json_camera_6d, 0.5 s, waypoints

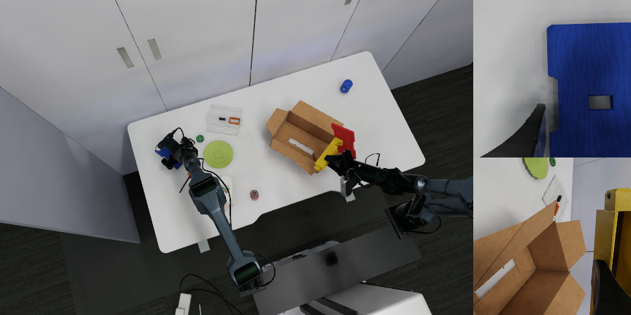R 321 11 1210, -75 -30 60, -27 -68 -68, 17. L -267 -21 1490, -39 -6 92, 63 -74 22, 96. Camera 1455, 0 -28 -96
{"right": {"position": [0.321, 0.011, 1.210], "rotation": [-0.608, 0.670, -0.426, -0.272, -0.680, -0.681], "gripper": 0.017}, "left": {"position": [-0.267, -0.021, 1.490], "rotation": [-0.669, -0.668, -0.326, 0.633, -0.742, 0.221], "gripper": 0.096}}

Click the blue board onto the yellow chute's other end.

{"right": {"position": [0.321, 0.011, 1.210], "rotation": [-0.608, 0.670, -0.426, -0.272, -0.680, -0.681], "gripper": 0.000}, "left": {"position": [-0.278, -0.023, 1.509], "rotation": [-0.676, -0.658, -0.333, 0.625, -0.751, 0.215], "gripper": 0.097}}
